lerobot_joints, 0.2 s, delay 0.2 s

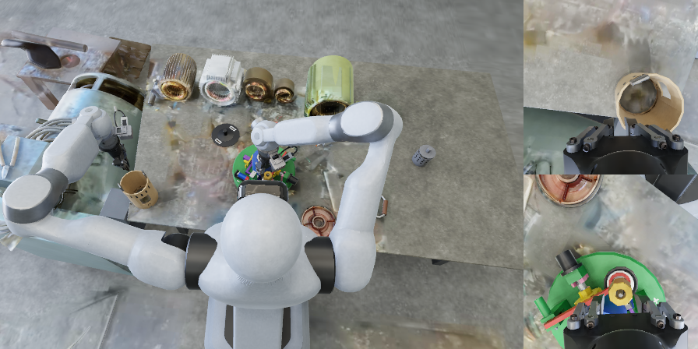R joints 61 80 -104 101 -12 37 -40, 423 -21 165, 5 -2 -100, -52 85 -4, 45. L joints -79 -20 129 -83 -22 14 69, 424 530 182, 0 0 -100, -97 -24 0, 16. Camera -170 2 1291, 46 0 -89, 2 -100 1
{"right_j1.pos": 61.4, "right_j2.pos": 80.2, "right_j3.pos": -104.2, "right_j4.pos": 100.7, "right_j5.pos": -11.8, "right_j6.pos": 37.4, "right_j7.pos": -40.4, "right_grip.pos": 50, "left_j1.pos": -78.9, "left_j2.pos": -19.7, "left_j3.pos": 129.3, "left_j4.pos": -83.4, "left_j5.pos": -22.4, "left_j6.pos": 14.0, "left_j7.pos": 68.9, "left_grip.pos": 18}

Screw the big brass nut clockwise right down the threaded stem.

{"right_j1.pos": 59.1, "right_j2.pos": 78.1, "right_j3.pos": -101.4, "right_j4.pos": 101.0, "right_j5.pos": -26.6, "right_j6.pos": 45.9, "right_j7.pos": -33.7, "right_grip.pos": 0, "left_j1.pos": -78.9, "left_j2.pos": -19.7, "left_j3.pos": 129.3, "left_j4.pos": -83.4, "left_j5.pos": -22.4, "left_j6.pos": 14.0, "left_j7.pos": 68.9, "left_grip.pos": 18}
